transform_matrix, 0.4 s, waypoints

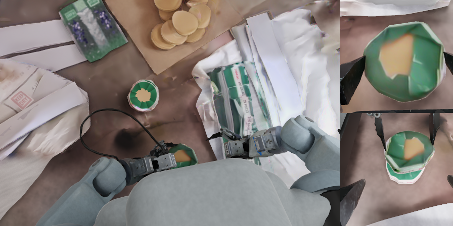R 151 -110 106, 0 77 -64, 100 1 0, 101. L 164 -24 66, 6 -70 -71, -100 -8 0, 89. Camera 94 25 1429, 16 -3 -99, -20 -98 0
right matrix: -0.004 1.000 -0.004 0.151 0.644 0.005 0.765 -0.110 0.765 0.000 -0.644 0.106; gripper: 0.101
left matrix: 0.056 -0.997 0.061 0.164 -0.707 -0.083 -0.703 -0.024 0.705 -0.004 -0.709 0.066; gripper: 0.089

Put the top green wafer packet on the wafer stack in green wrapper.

right matrix: -0.004 1.000 -0.003 0.151 0.643 0.004 0.765 -0.110 0.765 0.001 -0.643 0.106
left matrix: 0.058 -0.997 0.060 0.155 -0.705 -0.083 -0.704 -0.028 0.707 -0.001 -0.708 0.047; gripper: 0.082
